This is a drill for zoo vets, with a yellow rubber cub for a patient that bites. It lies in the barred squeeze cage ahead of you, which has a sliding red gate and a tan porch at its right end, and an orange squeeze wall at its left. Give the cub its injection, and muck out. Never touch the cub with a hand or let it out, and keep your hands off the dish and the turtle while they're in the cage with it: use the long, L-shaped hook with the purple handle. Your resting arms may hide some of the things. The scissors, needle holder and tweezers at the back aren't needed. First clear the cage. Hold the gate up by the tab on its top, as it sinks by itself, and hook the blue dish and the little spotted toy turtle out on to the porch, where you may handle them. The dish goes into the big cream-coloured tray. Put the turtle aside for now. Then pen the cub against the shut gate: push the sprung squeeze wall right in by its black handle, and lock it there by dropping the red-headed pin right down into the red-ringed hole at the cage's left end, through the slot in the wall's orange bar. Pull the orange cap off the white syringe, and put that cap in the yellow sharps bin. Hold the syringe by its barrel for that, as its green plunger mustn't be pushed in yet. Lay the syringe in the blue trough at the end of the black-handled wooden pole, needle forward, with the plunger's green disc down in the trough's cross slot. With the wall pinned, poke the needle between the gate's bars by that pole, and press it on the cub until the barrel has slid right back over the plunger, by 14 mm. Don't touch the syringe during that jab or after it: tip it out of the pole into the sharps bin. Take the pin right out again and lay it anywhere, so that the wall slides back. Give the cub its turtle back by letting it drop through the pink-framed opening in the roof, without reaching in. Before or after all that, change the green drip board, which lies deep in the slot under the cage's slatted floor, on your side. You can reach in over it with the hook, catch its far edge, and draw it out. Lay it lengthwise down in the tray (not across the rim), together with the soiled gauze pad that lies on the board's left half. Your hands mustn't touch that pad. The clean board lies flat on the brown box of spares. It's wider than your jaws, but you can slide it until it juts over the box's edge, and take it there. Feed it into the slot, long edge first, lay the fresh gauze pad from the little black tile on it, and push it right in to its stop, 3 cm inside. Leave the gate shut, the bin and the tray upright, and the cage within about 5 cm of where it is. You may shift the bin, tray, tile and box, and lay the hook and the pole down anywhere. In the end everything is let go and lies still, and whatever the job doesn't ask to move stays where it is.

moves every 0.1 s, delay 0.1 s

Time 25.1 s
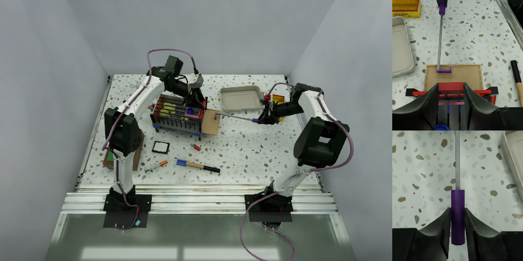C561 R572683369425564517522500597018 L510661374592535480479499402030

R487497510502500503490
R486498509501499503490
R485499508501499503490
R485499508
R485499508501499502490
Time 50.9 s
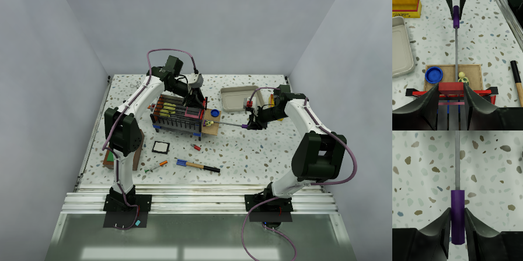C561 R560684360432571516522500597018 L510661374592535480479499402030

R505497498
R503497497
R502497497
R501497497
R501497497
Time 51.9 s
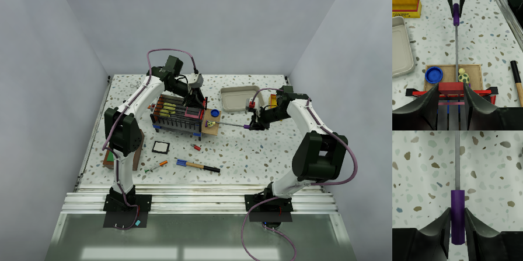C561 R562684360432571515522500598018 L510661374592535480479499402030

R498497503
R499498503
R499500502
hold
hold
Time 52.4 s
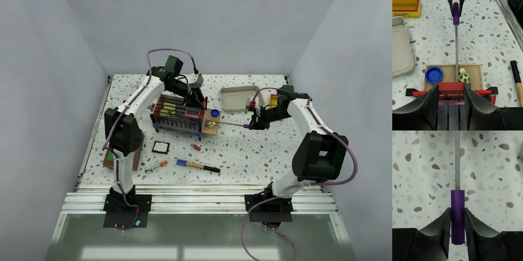C561 R562683360431570516521499598018 L510661374592535480479499402030

hold
L501507500
L501516500
L501525501
L500532501
L500523501501499499530
L500514501502499499530
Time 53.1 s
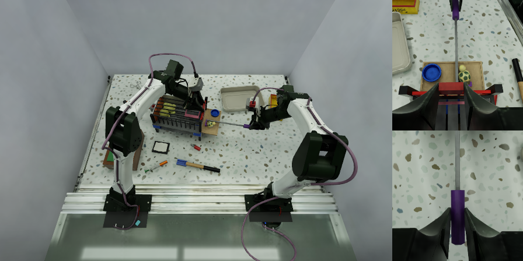C561 R562683360431570516521499598018 L510668374592535480479497402031

L500504501502499499529
L499502500504500500500
L497503498504500501500
L496504497504501502500
L496504497504501502500
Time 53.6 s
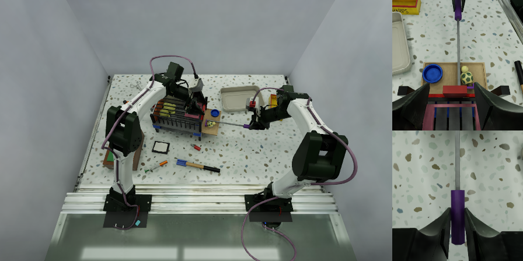C561 R562683360431570515521499598018 L511669375593532480480496402060

L497500498504500501500
L497500498503500502500
R500494501 L486489501
R499487502500500501490 L477476507503499501500
R499483502 L473470508503499501500
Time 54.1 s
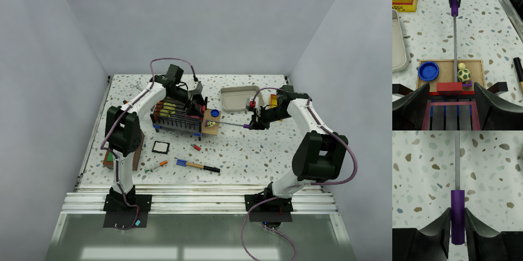C561 R562683360431570515521499598018 L510669373592534479478497402060

R502472503500500502490 L468464505504499504474
R504464501500500503490 L466467495503500508474
R517466495501505506490 L476484478503502516481
R529472488502510508490 L484503465504503522500
R537490483501515508490 L488517460504503526500
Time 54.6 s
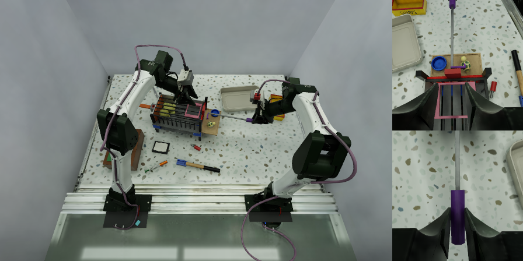C561 R566673363429567521526498596018 L499656374589542483479506402035

R538500481503517507490 L490517460506504526500
R527505481504514506490 L492513469507503522500
R523515487504512504490 L490515477507502520500
R522521494505512502490 L488518481506501520500
R524528496505512500490 L489519481506501520500
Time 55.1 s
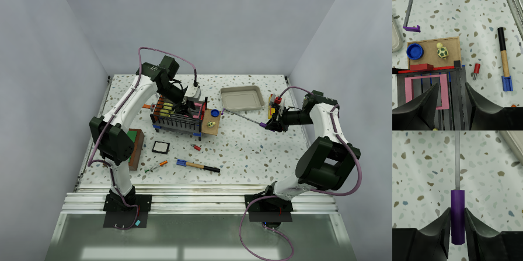C561 R579677357430563534545503589018 L498658361577562483472508404035

R519521498505510499490 L492515485505501516500
R515522500505509498490 L494515485505501515500
R511526501504509496490 L495515486506501516500
R510535498502511496490 L496519484507501517500
R510527499501509496490 L498515489506500514500
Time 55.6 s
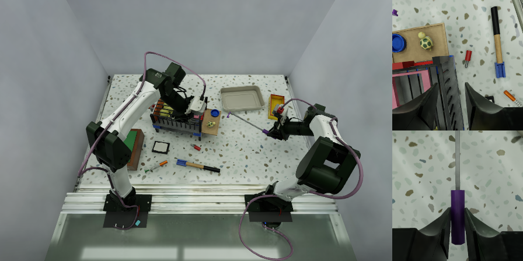C561 R585691354434562542556503583018 L496664353562577485465510407035

R513529502501509495490 L500518491507500515500
R514531505501508493490 L501521495509499516500
R513539501499508493490 L503525493509499517500
R511543500498506494490 L506532491511500520500
R511542502499505495490 L507535493514499522500
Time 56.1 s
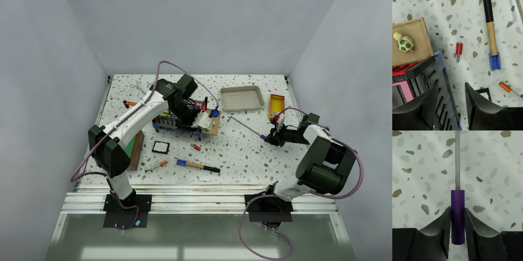C561 R586702353438563546562502579018 L497670346548587488459510410035

R510530503500503495490 L506540497516499524500
R509518503500503495490 L506543499518499524500
R508507503501502495490 L505545505519499524500
R507504501500502496490 L505549509519498525500
R505505498499502497490 L504551512518498525500
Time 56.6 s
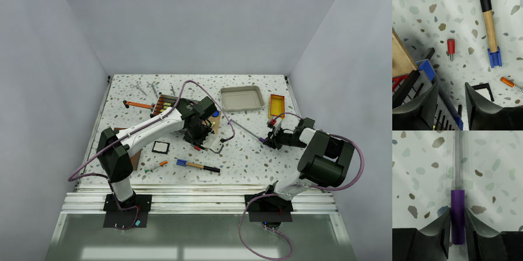C561 R587710355440564548563501578018 L501682340524597501449513415035

R505505497498502497490 L503548514517498524500
R504505497498502497490 L500541513515498521500
R503503497498502498490 L499533513513497517500
R502502498 L498527512511497514500
L498524510509497512500
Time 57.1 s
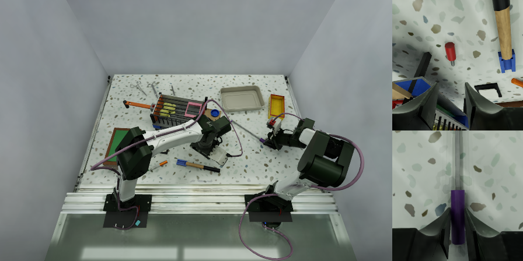C561 R588711354442566548564501577018 L503696342500599516443513419035

L499522508508498510500
L499520506507498509500
L500519505506498509500
L499519505506498509500
L499520505505498509500
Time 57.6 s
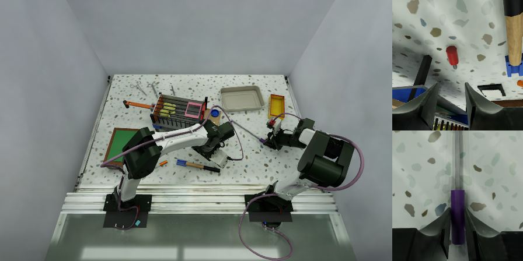C561 R588711354442566548564501576018 L503701343493598521441513420035

L499516505505498507500
L500512505505498505500
L501509504504498504500
L500509504504498504500
L500509503503498504500
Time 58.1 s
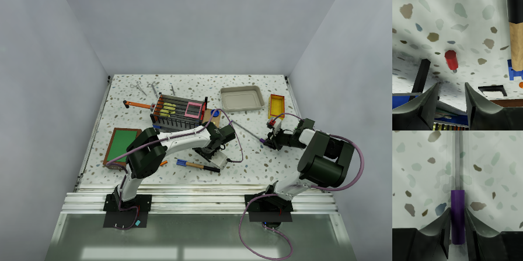C561 R588711354443566548565501576018 L503703343490597523440513421035

L500509503503498504500
L500508502502498504500
L501503502502498502500
L502498503
L503494503
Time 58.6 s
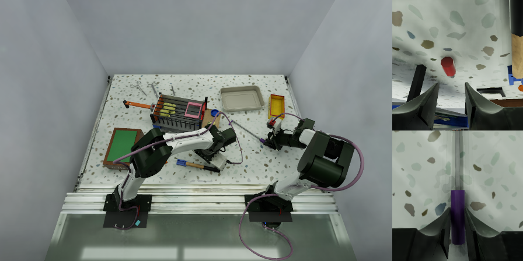C561 R588711354443566548565501576018 L502706343485596524441511420035

L502495502
L500497500
hold
L498499499
L498499499
L498499499
hold
R500499500500499500519 L496510503500505500500
R500499500500499500519 L493520506500510500500
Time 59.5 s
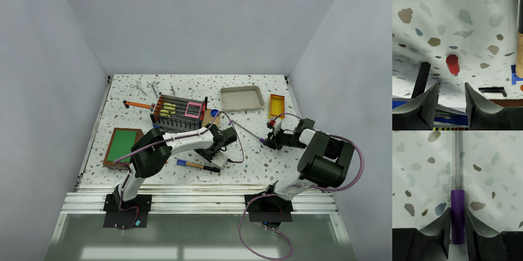C561 R588711354443566548565501576018 L503705344486596526441513420035

R500499500500499500518 L492527507499511500500
L495526508500509500500
R501484500 L502513511501505497500
R502469499 L503507509501503496500
R503463500 L500506505
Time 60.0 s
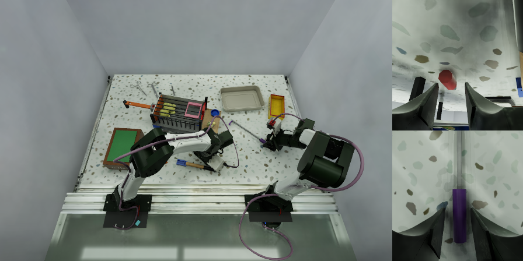C561 R588710353442567547565502576035 L502712345487596526435512425035

R491461506502496499509 L498506502
R475468506501492500509 L497505502
R464475506498490501507 L496505501
R457477508498489501500 L496504501
R457477510498490501500 L498502501
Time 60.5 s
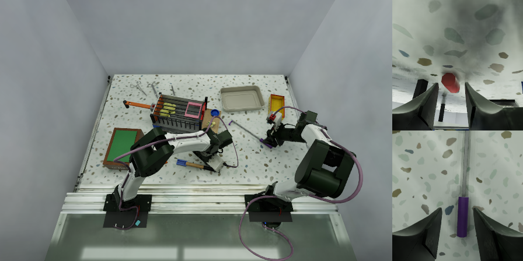C561 R583699354440567544559499581043 L502714346488596527434512426035

R458477511498491500500
R457477512498491500500
R457477513499491500500
R459478513499491500500
R458479512498492500500
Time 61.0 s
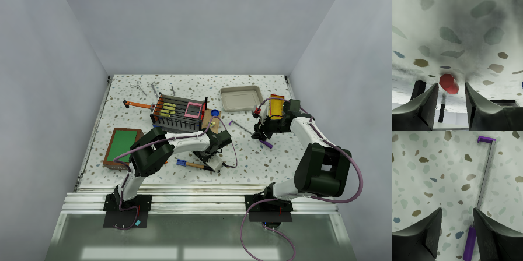C561 R567691357435568533545500589043 L501714346488596526433512426035

R457480512498492500500
R457483512497492500500
R456486511496491500500
R456487511496491500500
R456488510496492500500
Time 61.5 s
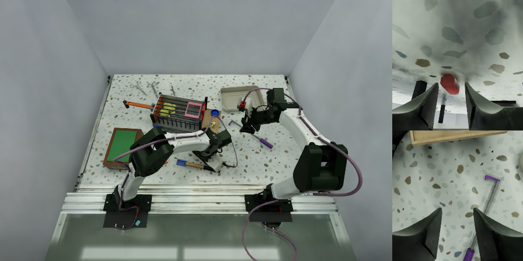C561 R549683361431569523531499595043 L501714346489596526433513426035

R455487509497492499500
R455487509497492499500
R457489509498492499500
R468493508498495500500
R473496506498496500500
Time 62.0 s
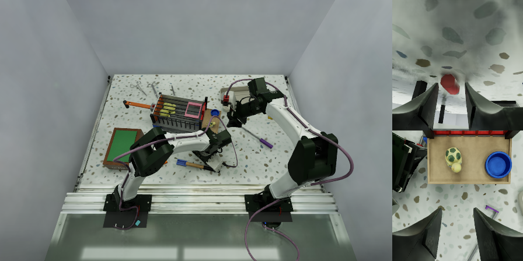C561 R535677363430569515519498598043 L502714346489596526433513426035

R476497505498497500500
R475496506498496500500
R475497505499496500500
R479498505498497500500
R482499504
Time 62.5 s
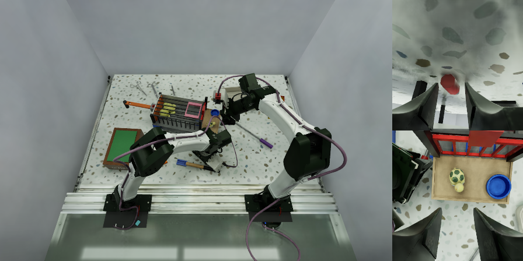C561 R527675364429570511514499599043 L502714346489596526433513426035

R483499505499498500500
R483499505
R483499505
R483500505499498500500
R486501505
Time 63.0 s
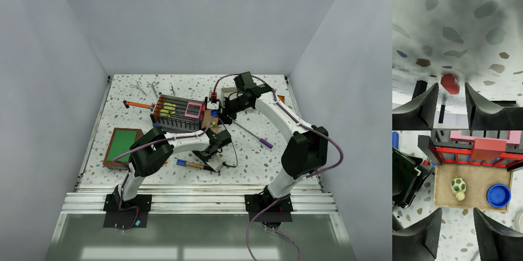C561 R524674364429570509511499599043 L502714346489596526434513426035

R489501505
R491502504
R492502504
R491502504
R491502505
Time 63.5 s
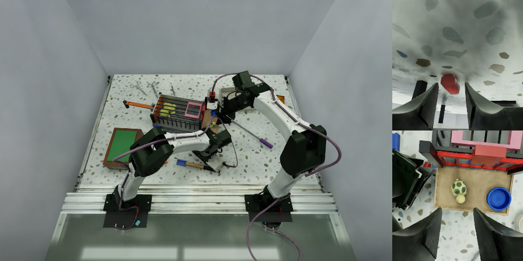C561 R523674365430571508511500599043 L502714346489596526434513426035

R492501504
R495500504
R498499503
R499498502
R499498502
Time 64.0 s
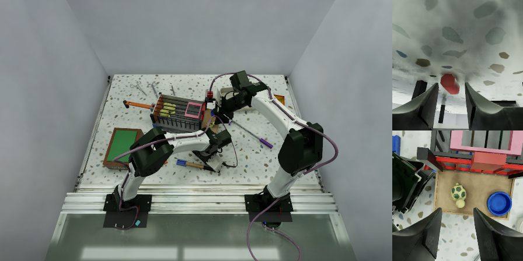C561 R521675365430571506510501599043 L501714346489596526433512426035

R499499502
R499499502
hold
hold
hold
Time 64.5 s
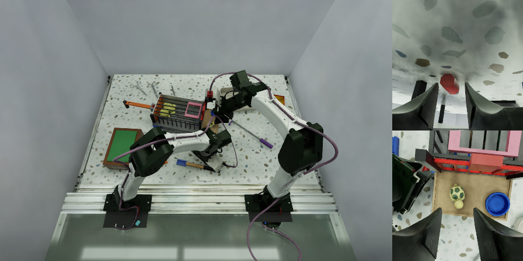C561 R521674366429570507510500599043 L501714346489596526433512426035

hold
hold
R496510500500497500500 L500500500500500500466
R492518500500494500500 L500500500500500500466
R491521500500493500500 L500500500500500500478
R491525499500494500500 L500500500500500500485
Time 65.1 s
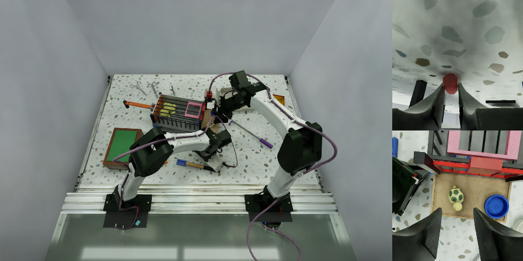C561 R519676366429570506508500600043 L501714346489596526433512426017

R493523497500494500500 L500500500500500500485
R494521496500495500500 L500500500500500500485
R495521495499495500500
R496521494498496500500
R497521494497497500500
